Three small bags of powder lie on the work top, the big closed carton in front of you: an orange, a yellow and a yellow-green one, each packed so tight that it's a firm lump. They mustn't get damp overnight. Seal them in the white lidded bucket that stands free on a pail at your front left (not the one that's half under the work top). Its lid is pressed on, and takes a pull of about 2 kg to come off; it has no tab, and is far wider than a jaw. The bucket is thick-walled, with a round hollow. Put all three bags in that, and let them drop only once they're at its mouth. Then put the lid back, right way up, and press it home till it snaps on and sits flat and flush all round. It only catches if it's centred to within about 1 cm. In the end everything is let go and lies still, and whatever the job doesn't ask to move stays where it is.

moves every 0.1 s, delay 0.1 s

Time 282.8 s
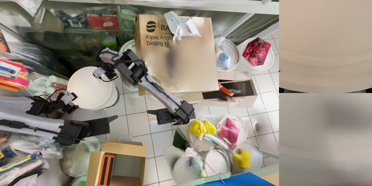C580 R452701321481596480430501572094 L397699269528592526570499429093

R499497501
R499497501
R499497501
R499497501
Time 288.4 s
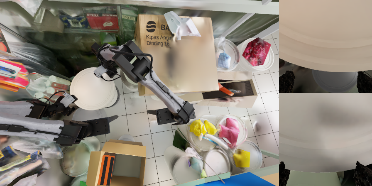C580 R458693321481597482430500571077 L398694265523594527573502431076

R504477501499498501508 L509467496500502496508
R499469501500499502505 L511468498499502495505
R496468498 L517473499499502494500
R498482498 L519485498499501493500
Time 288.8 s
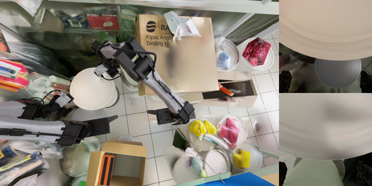C580 R457685322480596483429498571084 L396684265520594528572505431084

R503497496 L519493497498501492500
R506506494497499498500 L515499496499500493500
R506507494497499498500 L512500497499500494500
R505507495497500498500 L510500498499500495500
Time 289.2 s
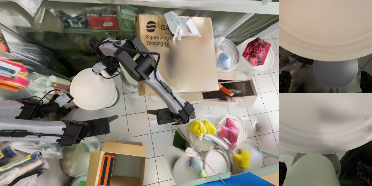C580 R457682322480596483429498571084 L399682265523594527571503430084

R505507495497500498500 L510500498499500495500
R504507496 L508500498500500496500
R503507497 L506500499500500497500
R502507498 L504500500
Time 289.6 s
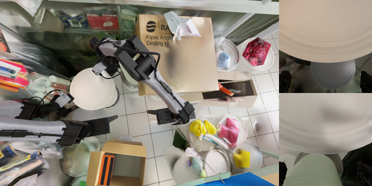C580 R458682321481596482429499571084 L400682264525593526571500430084

R501506499 L502501500
R501506499
R500506499
R501506500
